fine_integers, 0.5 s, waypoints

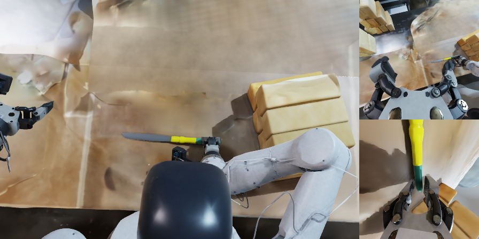R 365 -89 25, 61 4 -79, 79 0 61, 25. L 355 354 507, 80 -20 -57, -25 -97 -1, 120. Camera 68 -7 1458, 25 1 -97, 5 -100 0
36533,-8877,2523,18440,18650,6804,2518,35454,35371,50730,26686,-3515,13957,12020

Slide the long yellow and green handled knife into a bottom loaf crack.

36649,-8951,2217,18448,18637,6769,0,35454,35371,50730,26686,-3515,13957,12020
